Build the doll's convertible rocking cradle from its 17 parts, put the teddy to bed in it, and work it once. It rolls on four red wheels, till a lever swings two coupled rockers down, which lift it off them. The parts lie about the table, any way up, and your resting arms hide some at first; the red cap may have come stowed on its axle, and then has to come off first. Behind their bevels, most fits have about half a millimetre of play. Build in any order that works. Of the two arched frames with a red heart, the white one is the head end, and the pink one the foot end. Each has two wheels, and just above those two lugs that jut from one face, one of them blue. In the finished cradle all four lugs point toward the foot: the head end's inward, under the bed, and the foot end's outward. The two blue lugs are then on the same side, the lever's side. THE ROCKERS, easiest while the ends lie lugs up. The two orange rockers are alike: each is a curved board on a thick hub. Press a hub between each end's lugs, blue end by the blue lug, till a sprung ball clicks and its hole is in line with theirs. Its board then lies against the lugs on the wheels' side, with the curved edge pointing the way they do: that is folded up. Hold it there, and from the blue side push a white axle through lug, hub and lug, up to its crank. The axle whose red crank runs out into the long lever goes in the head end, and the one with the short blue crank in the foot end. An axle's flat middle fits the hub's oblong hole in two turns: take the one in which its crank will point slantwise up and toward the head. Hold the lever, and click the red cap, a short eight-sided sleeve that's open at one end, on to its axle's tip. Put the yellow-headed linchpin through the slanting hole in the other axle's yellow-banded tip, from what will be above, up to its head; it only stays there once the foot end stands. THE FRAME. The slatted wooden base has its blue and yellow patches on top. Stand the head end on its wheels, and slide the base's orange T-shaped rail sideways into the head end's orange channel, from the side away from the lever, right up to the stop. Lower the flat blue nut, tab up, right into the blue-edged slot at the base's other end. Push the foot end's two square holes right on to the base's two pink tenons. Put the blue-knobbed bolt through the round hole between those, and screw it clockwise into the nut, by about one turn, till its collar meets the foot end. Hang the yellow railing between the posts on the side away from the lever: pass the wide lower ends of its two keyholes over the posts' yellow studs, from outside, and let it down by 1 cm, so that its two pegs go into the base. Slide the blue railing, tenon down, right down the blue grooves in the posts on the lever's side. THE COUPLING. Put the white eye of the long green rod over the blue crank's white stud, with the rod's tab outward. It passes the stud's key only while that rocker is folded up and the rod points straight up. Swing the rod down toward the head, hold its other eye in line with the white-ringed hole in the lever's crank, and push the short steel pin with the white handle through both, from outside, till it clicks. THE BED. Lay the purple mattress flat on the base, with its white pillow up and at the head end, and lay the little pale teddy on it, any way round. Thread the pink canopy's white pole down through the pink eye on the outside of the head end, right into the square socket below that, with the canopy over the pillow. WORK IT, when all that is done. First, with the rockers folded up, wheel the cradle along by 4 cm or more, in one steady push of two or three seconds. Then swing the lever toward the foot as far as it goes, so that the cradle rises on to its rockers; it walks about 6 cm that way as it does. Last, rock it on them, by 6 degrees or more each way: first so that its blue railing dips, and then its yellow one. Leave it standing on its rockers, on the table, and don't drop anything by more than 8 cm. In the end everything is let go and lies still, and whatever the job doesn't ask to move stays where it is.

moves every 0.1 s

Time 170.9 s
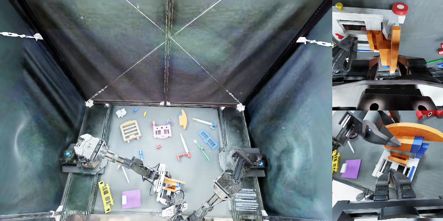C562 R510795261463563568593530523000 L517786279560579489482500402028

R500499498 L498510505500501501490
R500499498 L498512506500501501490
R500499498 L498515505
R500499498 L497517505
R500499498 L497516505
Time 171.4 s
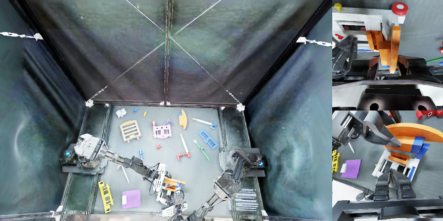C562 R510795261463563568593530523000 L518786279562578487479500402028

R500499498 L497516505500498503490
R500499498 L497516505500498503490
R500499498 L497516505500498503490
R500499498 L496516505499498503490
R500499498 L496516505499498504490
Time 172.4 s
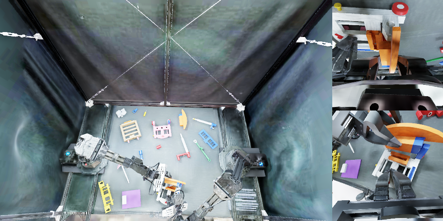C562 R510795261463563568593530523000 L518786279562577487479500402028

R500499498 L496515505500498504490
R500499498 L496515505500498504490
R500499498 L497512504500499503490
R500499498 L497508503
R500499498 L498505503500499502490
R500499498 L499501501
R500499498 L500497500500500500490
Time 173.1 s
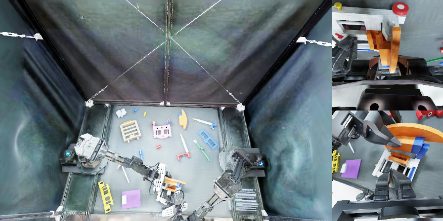C562 R510795261463563568593530523000 L518786279562577487480499402028

R500499498 L501493500
R500499498 L501494500
R500499498 L501494500
R500499498 L501495500
R500499498 L500495500
R500499498 L501494500
R500499498 L501494500
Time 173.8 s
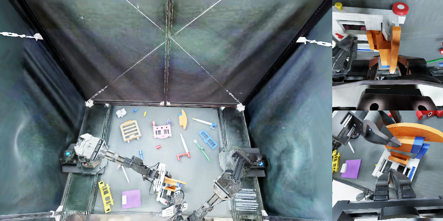C562 R510795261463563568593530523000 L517786279561578487480499402028

R500499498 L500496500
R500499498 L501496500
R500499498 L501497500
R500499498 L501498500
R500499498 L501498500
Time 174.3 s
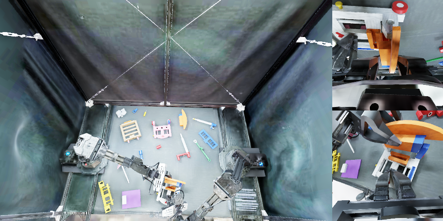C562 R510795261463563568593530523000 L517785279561578487480499402028

R500499498
R500499498
R500499498
R500499498
R500499498
R500499498 L501504502500501500490
R500499498 L502507503500503500490
R500499498 L501507502
R500499498 L501511504500501502490
R500499498 L500515505500501503490
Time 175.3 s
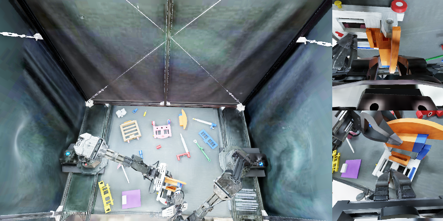C562 R510795261463563568593530523000 L518784279562577484476500403028

R500499498 L500516505500501503490
R500499498 L499518504
R500499498 L498519502
R500499498 L498519502501500503490
R500499498 L497518502501499503490
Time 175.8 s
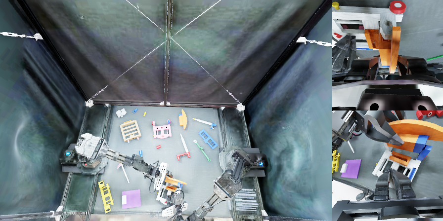C562 R510795261463563568593530523000 L519785279562577483474500404028

R500499498 L497518502500499503490
R500499498 L497518503500499504490
R500499498 L496519503500498504490
R500499498 L496518502500498504490
R500499498 L496519502499498504490
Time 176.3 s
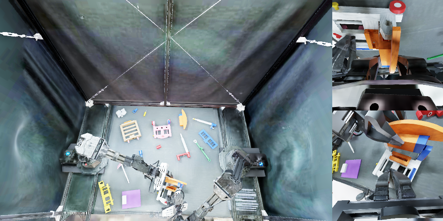C562 R510795261463564568593530523000 L519785279563576483473501404028

R500499498 L496519502499498504490
R500499498 L496518503499498504490
R500499498 L496518503500498504490
R500499498 L496518502500499504490
R500499498 L496518502500499504490
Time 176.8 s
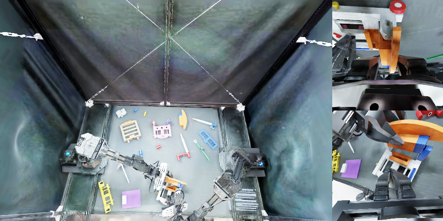C562 R510795261463564568593530523000 L519785279563576483473501404028

R500499498 L496518503500498504490
R500499498 L496519503500498504490
R500499498 L496518502500498504490
R500499498 L496519503500498505490
R500499498 L496519503499498505490
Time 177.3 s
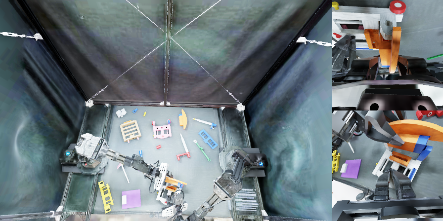C562 R510795261463564568593530523000 L519785279563576483473501404028

R500499498 L496514502499499504490
R500499498 L497509502500499503490
R500499498 L498506502500499502490
R500499498 L499502501500500501490
R500499498 L499498501
R500499498 L500494500500500500490
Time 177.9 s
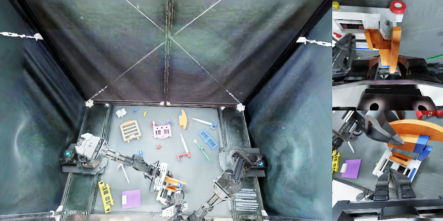C562 R510795261463563568593530523000 L519785279562577483473500404028

R500499498 L500494500
R500499498 L500495500
R500499498 L500496500
R500499498 L500497500
R500499498
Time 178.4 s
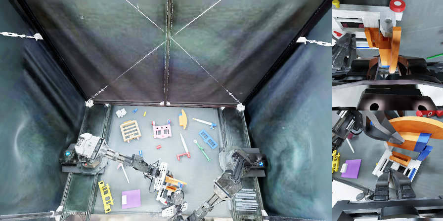C562 R510795261463564568593530523000 L519784279562576483473501404028

R500499498
R500499498 L499502500
R500499498 L498506501
R500499498 L498506501
R500499498 L498506501
R500499498 L498506501
R500499498 L498506501
R500499498 L498505501
R500499498 L499504500
R500499498 L495503502500497502490
R500499498 L493502503500495503490
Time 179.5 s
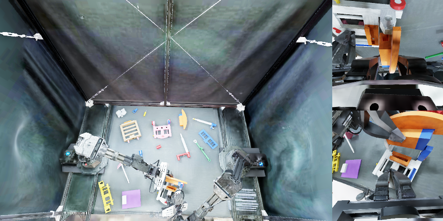C562 R510795261463563568593530523000 L520783280563576484476500403028

R500499498 L490500503501494503490
R500499498 L488499502501495503490
R500499498 L487499501501494502490
R501500497 L488499501501493502490
R501500497 L490498500501495501490
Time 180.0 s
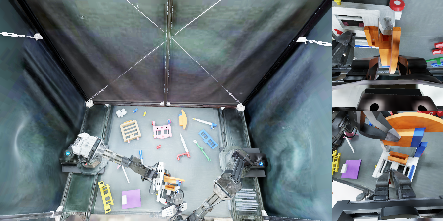C562 R509795261463563568593530523000 L516783281562578491488498401028

R501500496 L489499500502495500490
R501500496 L489498499501494500490
R501500496 L489499498502495501490
R501500497 L493498498502498500490
R502499496 L495498499
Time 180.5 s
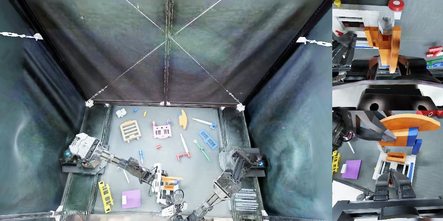C562 R509795261463563568593530523000 L513783281562578497497498400028

R502500497 L496499499
R502500497 L497498498
R501500496 L497499498
R501500496 L497499499
R502500497 L497498498
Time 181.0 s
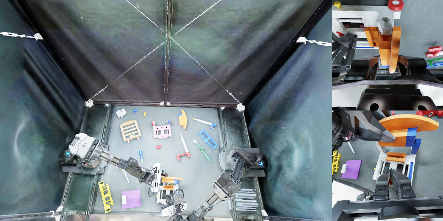C562 R509795261463563568593530523000 L513783281562578497496499400028

R502499496 L498499499
R502500497
R502500497
R502500496
R502500496
R502499496
R502499496 L500502500
R502500496 L500505501500499500490
R502500496 L500508501
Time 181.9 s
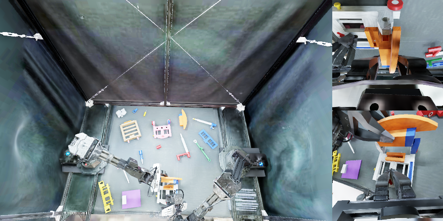C562 R509795261463563568593530523000 L512783281562578497497499400028

R502500496 L500511501501499501490
R502499496 L500513501
R502499496 L499516501
R502500496 L499516500
R502500496 L500516499
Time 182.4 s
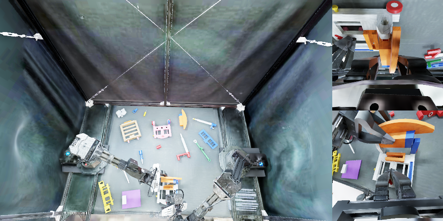C562 R509795261463563568593530523000 L512786281563578499498500400028

R502500496 L499517499
R502499496 L499517499
R502499496 L500512499
R502499496 L499510499
R502499496 L500509499
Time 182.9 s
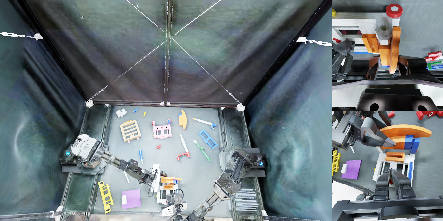C562 R509795261463563568593530523000 L512788282563578499498500400028

R502500496 L499509499
R502500496 L499509499
R502499496 L500508499
R502499496 L500506499
R502500496 L499504500
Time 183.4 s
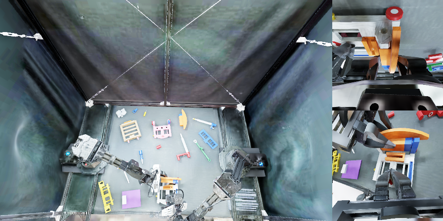C562 R509795261463563568593530523000 L512790281562578499498500400028

R502499496
R502499496
R502499496
R502499496
R502499496
R502488496 L500499500500499499490
R502477496 L500498500
R502471496 L500497500
R500464496 L500497500
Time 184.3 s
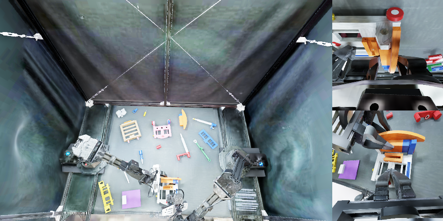C562 R511794262465564569594527522000 L512790281562578499499500400028

R497465495498499503500 L500497500
R496472495498499504500 L500497499
R496477495498499504500 L500497499
R496478494497499504500 L500497499
R496478494497499504500 L500497500
R496478494498499504500
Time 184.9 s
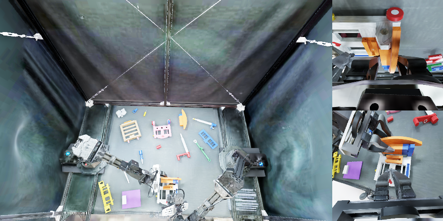C562 R510790262465564568593528522000 L512790281562578499499500400028

R497483495498499503500
R498490497
R499495497 L501497499
R499498498
R500500499 L501498500
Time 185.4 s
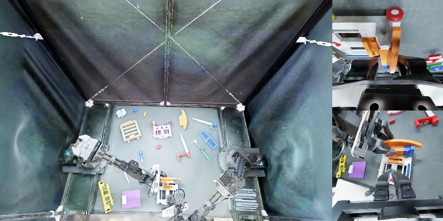C562 R510786261463564567593530522000 L512790281562578499499500400028

L501498500
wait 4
R505491490500501500540
R510482480501501500540
R516474480503495493531
R519474484504489485511
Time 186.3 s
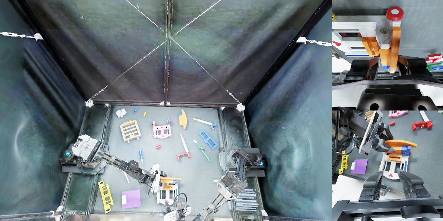C562 R513780255463565567593525527039 L512790281562578499499500400028

R514479506507481474500
R508484525509476466500
R506490539509471461500
R506495548509470459500
R509495548507468460500
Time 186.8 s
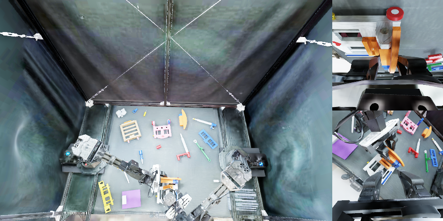C562 R517773266473574562569470566040 L512790281562578499499500400028

R512497545506466460500
R514497543504465462500
R516498542502465463500
R517498542500464464500
R518500540499463465500
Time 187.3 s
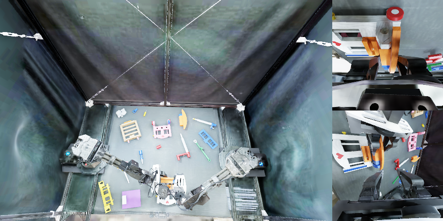C562 R523769284486583554493445583040 L512790281562578499499500400028

R519501538498462467500
R521502537497461469500
R523503535495460471500
R523504533494460472500
R524506530494459473500
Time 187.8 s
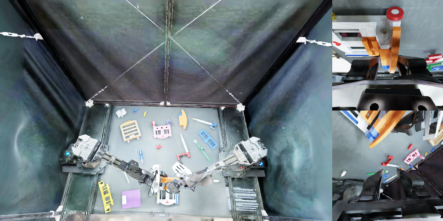C562 R532767299494590543422469554040 L512790281562578499499500400028

R526507529493459474500
R526508525492458477500
R527510524491458478500
R526514520492461481500
R524518518492464484500
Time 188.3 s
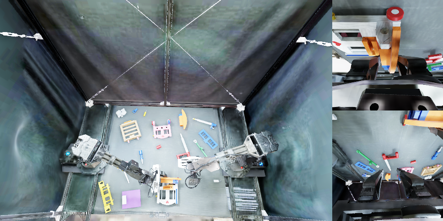C562 R542767310498595530400501491040 L512790281562578499499500400028

R519535517494474488500
R514550517495483491500
R510555515497493493500
R508554513498499495500
R508544508499501495500
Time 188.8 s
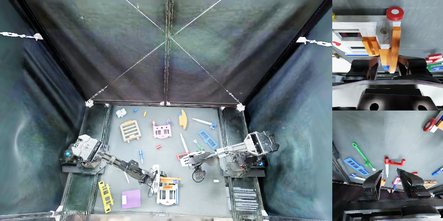C562 R545782316498597525405506469040 L512790281562578499499500400028

R507533505500501495500
R508522504500501495500
R508517503500502495500
R507514502500502496500
R507514502500502495500
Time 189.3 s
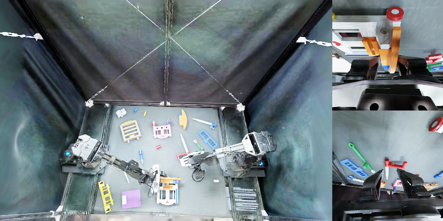C562 R545786317498597525405506468040 L512790281562578499499500400028

R507513501500502495500
R508513501500502495500
R506510501499502497500
R504506501
R502503500
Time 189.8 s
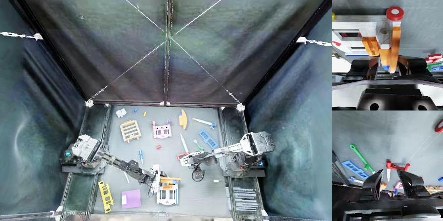C562 R546789318501597525405509470040 L512790281562578499499500400028

R501502499
hold
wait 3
R500509503
R500518505
R500525508
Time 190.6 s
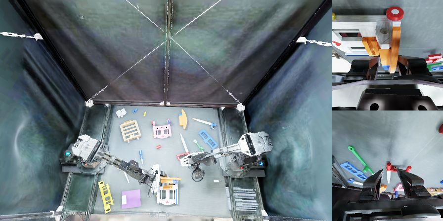C562 R547793318502597524405509469040 L512790281562578499499500400028

R500527510
R501524509
R501519507
R501512504
R501508503
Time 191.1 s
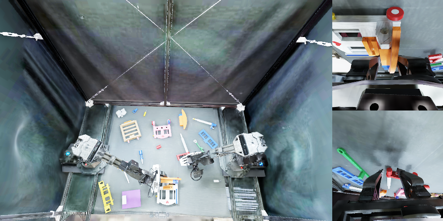C562 R546801320501597524405509470040 L512790281562578499499500400028

R501504503
R500502503
R500501503
hold
hold
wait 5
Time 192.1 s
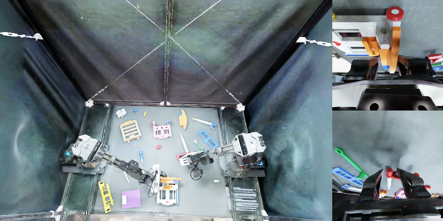C562 R547802321502597524405509470040 L512790281562578499499500400028

R501500499500500500460
R501500499500500500460
R500500499500500500473
R499499500500500500483
R499499499500500500483
R500500499500500500483
R500488500
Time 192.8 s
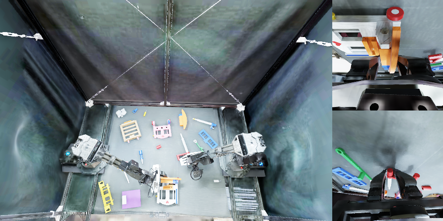C562 R547802321502597525405510470018 L512790281562578499499500400028

R500477500
R504467492503493499490
R506464483506486498490
R519476464513471493490
R529488452518460489490
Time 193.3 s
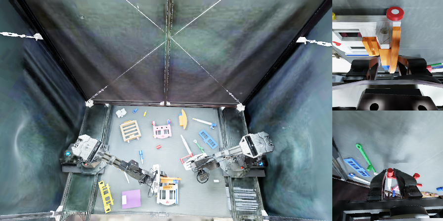C562 R553793314504593535414521453018 L512790281562578499499500400028

R539497445522454486490
R542499446523453485490
R543501448523453484490
R543502449524454484490
R538502452523456485490
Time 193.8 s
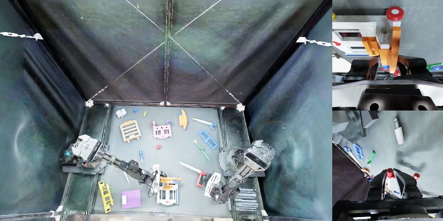C562 R569793293491579561464554424018 L512790281562578499499500400028

R531501453521459487490
R509499469512474492490
R492499484506487496490
R485498495502496499490
R486498498
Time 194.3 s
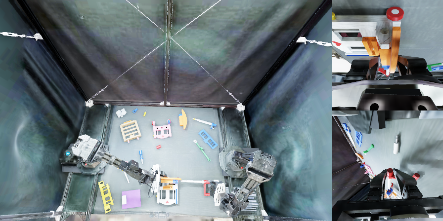C562 R574793281476569568498570429018 L512790281562578499499500400028

R491498497
R495499497
R497499498
R497498497
R497498497
R497498497
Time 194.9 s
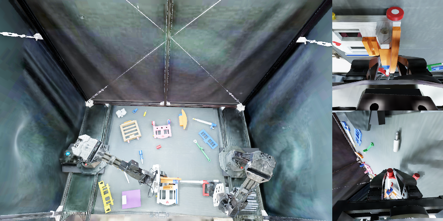C562 R573793281476569568499570429018 L512790281562578499499500400028

R498499499
hold
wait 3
R499499500
R498499500
R497499499
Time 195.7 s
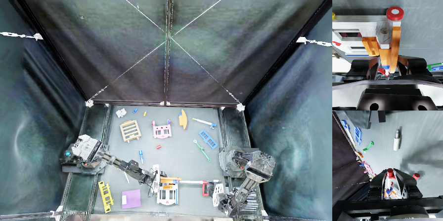C562 R572793281475569568499570429018 L512790281562578499499500400028

R496499499
R496499500
R496500500
R496500500
R495500500
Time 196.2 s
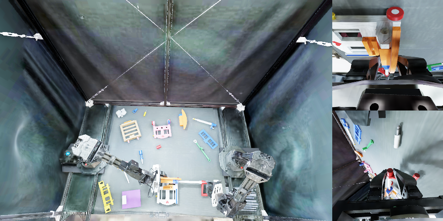C562 R570792281475569568499570429018 L512790281562578499499500400028

R495500500
R495500500
R495500499
R496501500
R496501500
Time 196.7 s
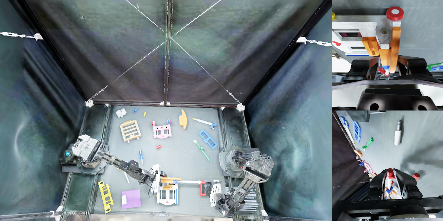C562 R568792281476569568499570429018 L512790281562578499499500400028

R495501500
R497500499
R498500499
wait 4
R499501499
R499500500
R498500500
R498500500
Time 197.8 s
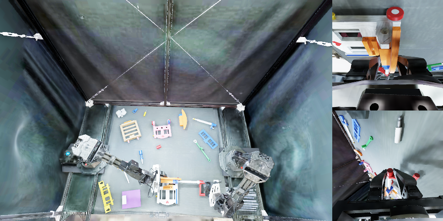C562 R567792281475569568499570429018 L512790281562578499499500400028

R496500500
R496500500
R496500500
R496500500
R496500500
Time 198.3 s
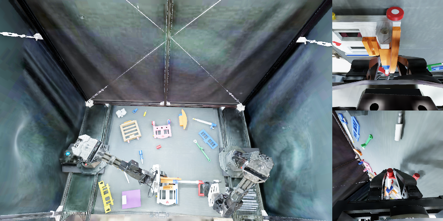C562 R565792281475569568499570429018 L512790281562578499499500400028

R495500500
R495500500
R496500500
R497500500
hold
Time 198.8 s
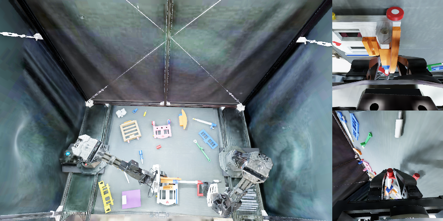C562 R564792281475569568499570429018 L512790281562578499499500400028

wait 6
R497500500
R494500501
R492500500
R491500501
R491500501
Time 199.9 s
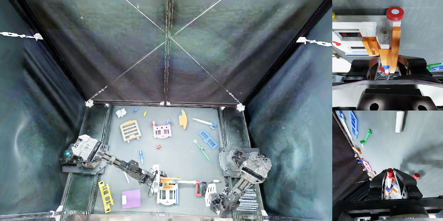C562 R561792281475569568499570429018 L512790281562578499499500400028

R491500500
R491500500
R490500500
R490500500
R490500501
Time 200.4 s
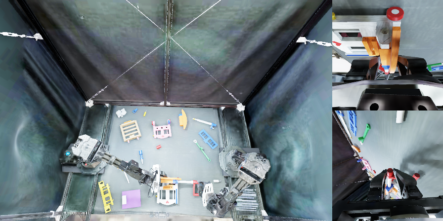C562 R557792281476569568499570429018 L512790281562578499499500400028

R491500501
R491500500
R494500500
R494499500
R493499500
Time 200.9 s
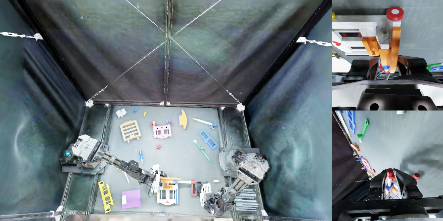C562 R554792281476569568499570429018 L512790281562578499499500400028

R494499500
R494499500
R494499500
R494499500
R495499500
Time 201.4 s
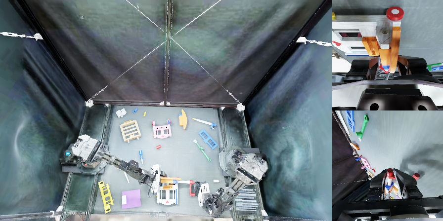C562 R552792281476569568500570429018 L512790281562578499499500400028

R495500500
R494500500
R494499500
R495499500
R495499500
